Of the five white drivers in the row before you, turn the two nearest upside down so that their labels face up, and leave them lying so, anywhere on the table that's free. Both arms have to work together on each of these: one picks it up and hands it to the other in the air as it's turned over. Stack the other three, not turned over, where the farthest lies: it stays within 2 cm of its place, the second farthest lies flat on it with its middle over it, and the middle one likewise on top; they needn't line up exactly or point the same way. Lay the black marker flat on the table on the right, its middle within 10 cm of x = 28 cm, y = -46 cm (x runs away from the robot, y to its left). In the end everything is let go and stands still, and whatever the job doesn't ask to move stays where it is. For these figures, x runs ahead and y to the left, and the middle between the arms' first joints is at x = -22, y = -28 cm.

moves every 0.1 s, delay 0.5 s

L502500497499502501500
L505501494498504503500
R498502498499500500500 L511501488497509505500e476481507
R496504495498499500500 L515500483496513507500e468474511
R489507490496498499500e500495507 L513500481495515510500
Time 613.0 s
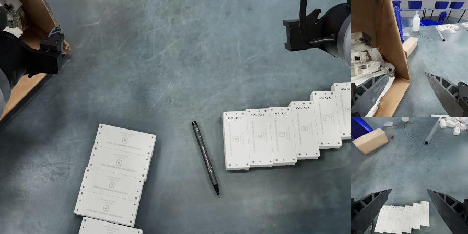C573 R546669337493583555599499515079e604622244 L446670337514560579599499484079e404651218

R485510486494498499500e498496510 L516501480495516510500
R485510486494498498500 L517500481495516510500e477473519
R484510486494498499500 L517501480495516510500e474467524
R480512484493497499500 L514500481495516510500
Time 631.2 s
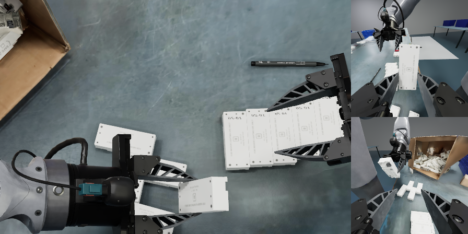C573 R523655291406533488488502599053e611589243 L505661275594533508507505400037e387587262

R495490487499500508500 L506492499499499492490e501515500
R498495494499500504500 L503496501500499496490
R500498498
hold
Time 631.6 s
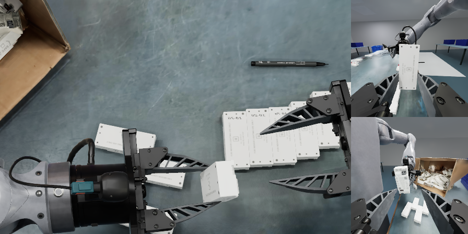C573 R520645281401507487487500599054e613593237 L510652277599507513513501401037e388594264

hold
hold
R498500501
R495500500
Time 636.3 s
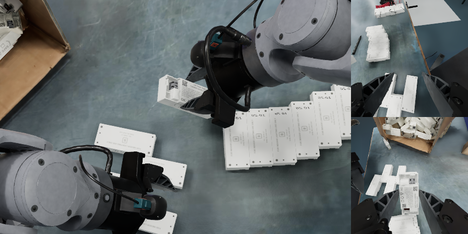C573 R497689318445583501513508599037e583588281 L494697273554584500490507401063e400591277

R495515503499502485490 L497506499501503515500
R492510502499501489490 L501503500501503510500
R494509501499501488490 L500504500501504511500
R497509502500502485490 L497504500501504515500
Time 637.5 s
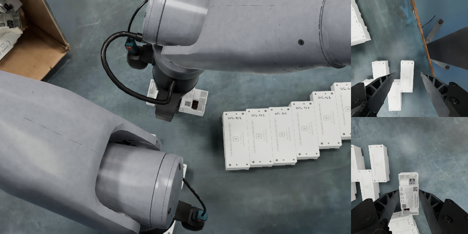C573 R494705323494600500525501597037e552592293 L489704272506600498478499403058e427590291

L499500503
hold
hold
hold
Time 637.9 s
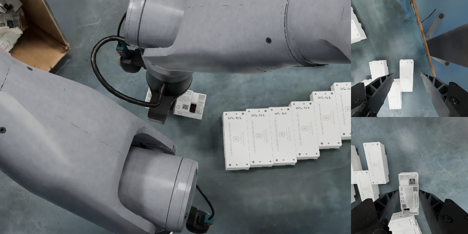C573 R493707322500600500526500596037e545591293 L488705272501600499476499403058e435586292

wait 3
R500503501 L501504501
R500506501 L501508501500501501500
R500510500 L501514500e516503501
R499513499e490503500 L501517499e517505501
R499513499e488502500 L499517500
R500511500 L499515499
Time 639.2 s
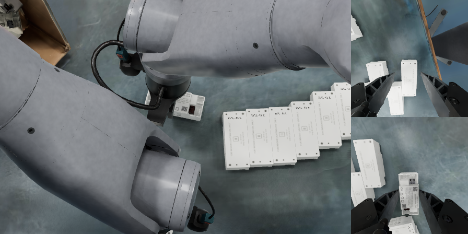C573 R493711322500600500526500596037e542593293 L488711274500600500475500403058e442586293

R500501500500499500512e497497500 L500501498500500500480e505497500
L500501499500501500489
L500501499500501500489
L500501499499500500489
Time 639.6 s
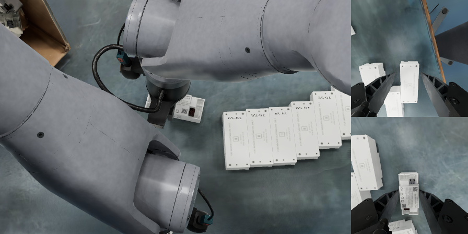C573 R493714322500600500526500596039e540595293 L488714274499600500475500403051e444589293

hold
R500494500 L500495499
R500489500 L500490499
R500480501 L500480499
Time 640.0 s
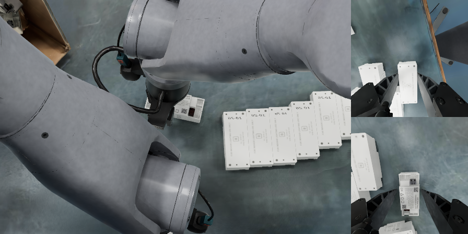C573 R493715322501600500526500597053e539594293 L488715274499600501474500403037e445588293

R500474502 L500472500
R500477502 L501476501
R500483501e498480498 L501483501
R501491500e496486499 L500491500e502489498
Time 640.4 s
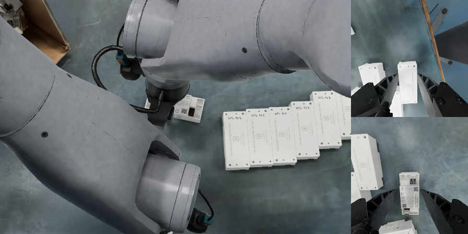C573 R493713322501600499525500597053e539592293 L488713273499600500474500403037e444586293

R501497502 L500497500e504493499
R500500499
hold
hold
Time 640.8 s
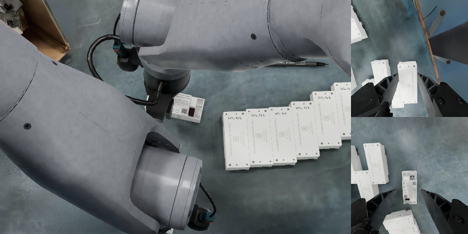C573 R492704322500600499526501597053e540587293 L488704273499600500475500403037e443580292

hold
hold
hold
hold
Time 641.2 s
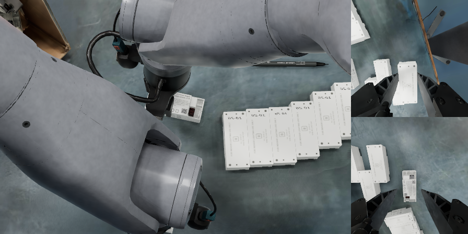C573 R492704322500600500525500597053e541584293 L488704274499600500475500403037e442578291

R502497498501500503500 L502496500500500497490
R503494495501499506500 L504492500500499494490
R507486489500499511500 L506485501500497489490
R510481486501498515500 L509479502499497485490
R513477484501497518500 L510476503499496483490
R514476483501497518500 L511474504499495482490
R516477482501498518500 L510474503499495482490
R515477482501498519500 L510474503499496482490
R515477482501498519500 L510474502499496482490
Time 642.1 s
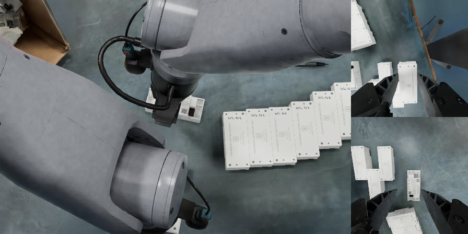C573 R493700319488599500523502597053e548580292 L491699273512599499476502403037e436575290

R514476482501498519500 L510474503499495482490e457506480
R514477482500498518500 L510474503498495481490e459510479
R514477483501498518500 L511475502498495481490
R514477483501498519500e541511466 L509476502498495482490
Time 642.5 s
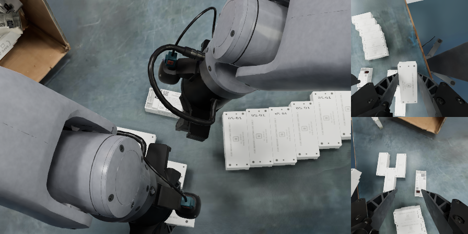C573 R498690310459591501514506599053e571574285 L497688274540591499483506402037e418572284

R514478482501498519500e538514465 L509474502498495482490
R514478483501499519500 L507475503498495482490
R514478482500498518500 L506475503499496481490e473518477
R514478483501498518500 L506476502498495481490e475520478
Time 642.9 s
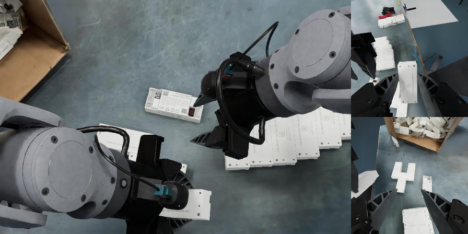C573 R503680303436577499507507599053e588575274 L502677274564577500491508401037e404573276

R514478484501498519500 L506475503498495482490
R514479483501498519500 L506476503498496482490
R514480483501498518500 L505476503498495482490
R514480482501498518505 L505477502498495482490
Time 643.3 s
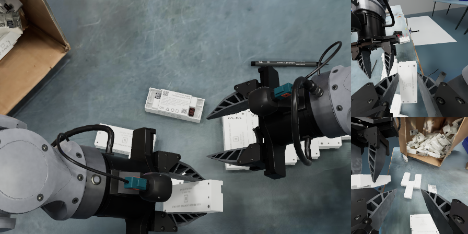C573 R507671295418557495500508600053e601579262 L506666275582557503498509400037e394578268

R514480482501498518505 L506476502498495481490
R514482482500498517500 L506478503498496483490
R513483483500497516500 L505479502498496484490e497519498
R509488488501498511500e504513489 L504485502499497488490e498516498
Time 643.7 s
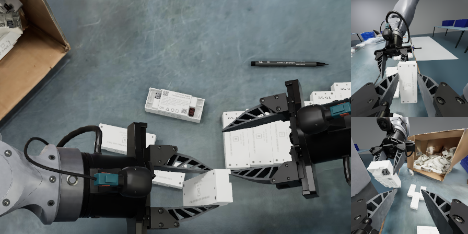C573 R512661287406532491492505600053e607585252 L509654276594533507505506400037e387584262

R506493493500499507500e504512489 L502492501499498492490
R504497497500500504500 L501497501499499496490
R502501499
hold
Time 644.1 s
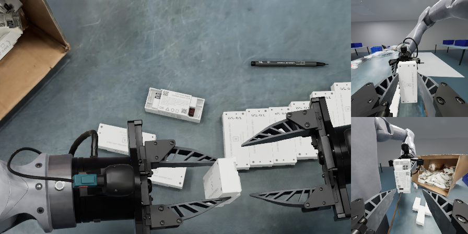C573 R517651279401506487487501599057e610589247 L511644276599507512512502401037e386590261

hold
hold
hold
hold
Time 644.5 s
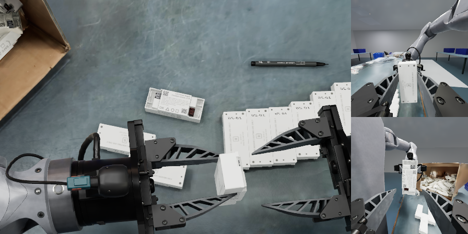C573 R518649278401500486486500599057e611592244 L512642277599500513513500401037e386593261

R498500499
R495500499
R489500498
R485500497
R483499496e499506502
R482499497e500507501
R487499497
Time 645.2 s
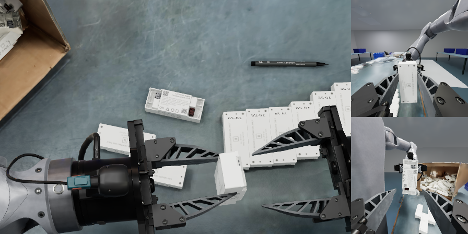C573 R518650278401500486486499599057e611592245 L512642277599500514514500401037e386593261

R491500497
R495500499499500500467
R497500499499500500467
R499500499500500500480
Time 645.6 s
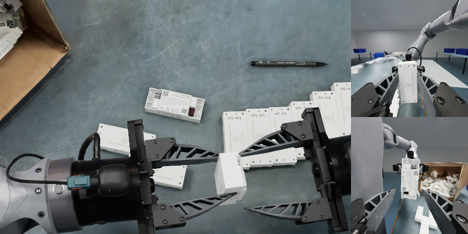C573 R512650277401500486486499599057e611593246 L512642277599500514514500401037e386593261

R499499499500500500488
R499499499500500500488
R499499499500500500488
L499500501500500500528
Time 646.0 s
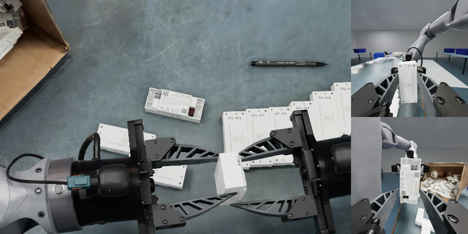C573 R510650276401500487487500599037e610594246 L512642277599500514514500401037e386593261

L499500501500500500528
L499500500501500501519
hold
R505502504500500497490 L497503500500501503500
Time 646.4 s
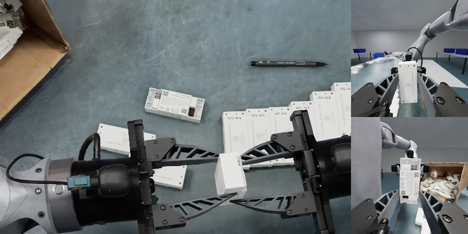C573 R510650276401500487487499599037e611594246 L512642277599500513513500401037e386593261

R510504508500500495490 L495508500500501506500
R514509519501501490490 L493516503501502511500
R514514528501502485490e501498497 L492522505501503514500
R510509523501501489490e500499499 L493516505501502510500
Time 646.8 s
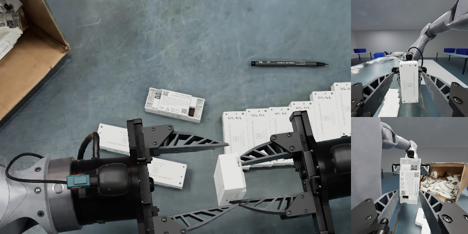C573 R510650276401500487487499599037e611594246 L512641277599500514514500401063e385593260

R506509524501501490490 L494518506501501510500
R505517528501501487490 L494526508501502514500
R503514529502500488490 L495525508501503513500
R501515528502500487490 L496524508502503513500e505499507
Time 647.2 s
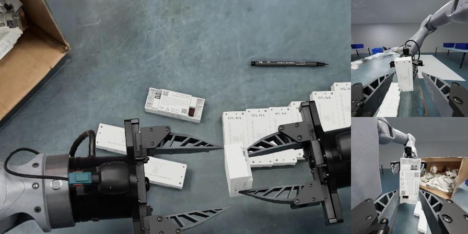C573 R513653281402512487487501599037e611593245 L510647277599512511511501401063e385591260

R499517530502500485490 L495528509501503514500e507499509
R498514528501500487490 L496524508501503512500
R497516528501500488490 L495526508501503513500
R497519529501500486490 L495527508501503514500
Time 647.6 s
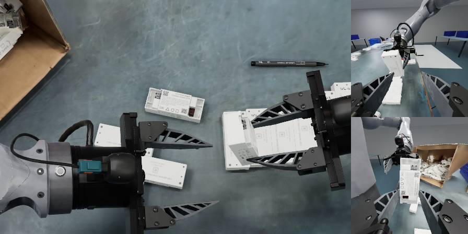C573 R517659293405530489489502599037e609591249 L507657281595530509508504400063e386588261

R496517526501500487490 L496524508501503513500
R494517526502500487490 L495524508501503513500
R495520528502500486490 L494527508501503514500e514501514
R494518525501499488490e481502523 L494524507501503513500e513503512
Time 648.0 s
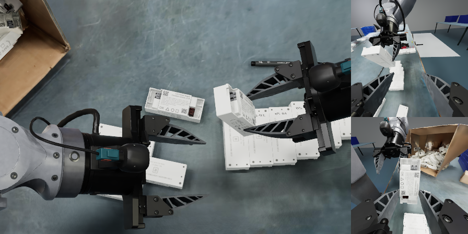C573 R517666303412546491491503600037e606589256 L505666284589546507504506400063e389587265

R494520525501499487490e479504524 L494525506501503513500
R493523525500500486490 L492528506501503514500
R493521523501500487490 L492526505500503513500
R492522522501500487490 L492523504500502513496
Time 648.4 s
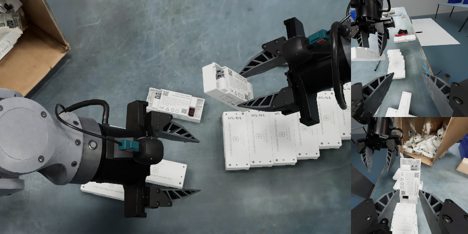C573 R516675315424565493494503600037e598587267 L503679288576564504499507400063e396585273

R493526522501500486490 L491522504501503514500
R493525519501499487490 L493519503501503512500
R494526516500500485490 L492517503500503514500
R495526515500500485490 L492516501500503516500
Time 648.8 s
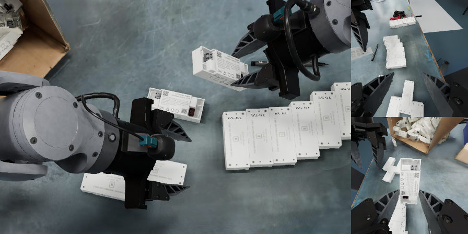C573 R515683326438578495495503600037e589588276 L499689290563578502494507400063e403585278

R493520510501499488490 L495510501501503512500e517502509
R495518506501500487490 L496508502501503513500e518502508
R497516505501500485490 L494509501500503515500
R496512504500499488490 L498506500501503511500
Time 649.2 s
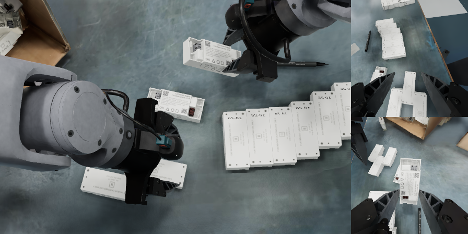C573 R514693334455589497498502600037e577589284 L496697292547588501490506401060e410585283

R496510502500500487490 L497506500501503512500
R499510501501501485490 L496505500501503515500
R496508500501499488490 L499503500500503512500
R497507500500499491490 L499503500500502509500
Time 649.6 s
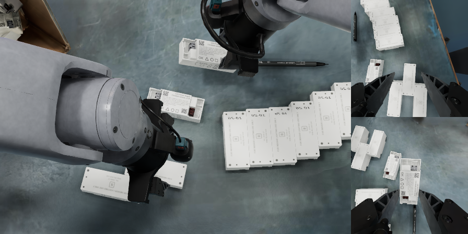C573 R513700338473596498499501600037e567591289 L493701292528596500486504401060e419585288

R499506500500500492490 L496504501501502509500
R498505500500500494490 L497504499500502508500
R498506500500499497490 L498504499500501504500e518493501
R499507500 L497504500e514492500
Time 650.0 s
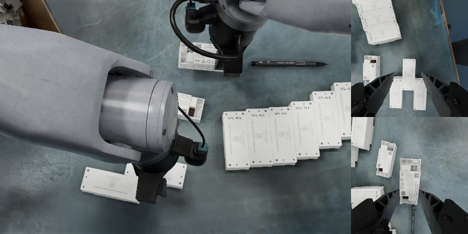C573 R513704339491600500500500600037e557592292 L492703292510599500482501402060e429584291

R499506499 L494502502501501502500
R499503499 L496501501
hold
L498500501
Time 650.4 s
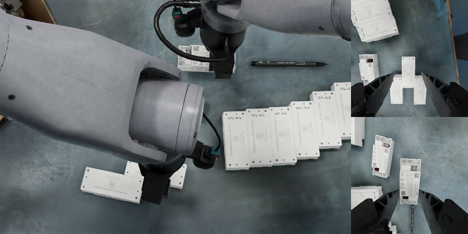C573 R512706339499600500500500600037e552593293 L491705292502600499480500402060e436584292

L498500501
L498500501
hold
hold
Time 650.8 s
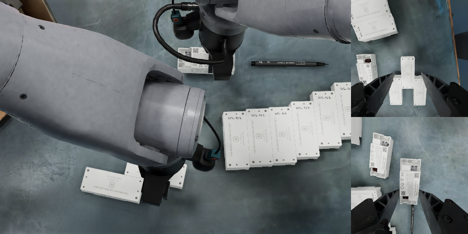C573 R512707339500600500500500600037e551594293 L490705292500600500479500402060e439582292

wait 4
R500503500 L500504500
R500506500 L500508500
R500511499 L501514499
R500513499 L501518499
R500513499 L501518499e510510501
R500512500 L500516498e510508501
R500508500 L500511499
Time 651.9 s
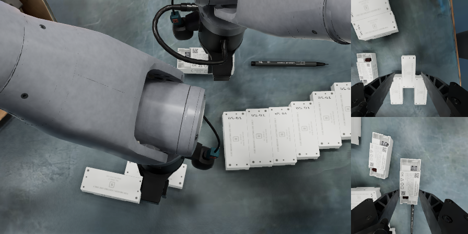C573 R512708339500600500500500600037e551595293 L490706293499600500479500402060e440583292

R500506499 L500508498
R499503499500500500517 L501505498500500500465
R500503498500500500517 L501503498500500500465
R500502498500500500513 L501501499499500500478
